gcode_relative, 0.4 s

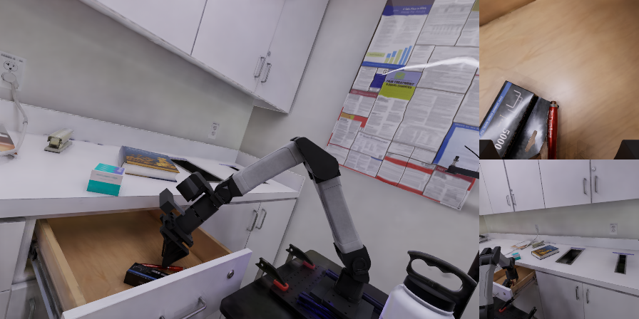R 389 298 -130, 30 49 -82, 85 -53 0, 41. Camera -37 708 259, 59 -80 -12, -74 -59 31

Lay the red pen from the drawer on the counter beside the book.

G91 G1 X-0.5 Y-0.1 Z-3.2 A0.2 B0.0 C-0.1 S41.1
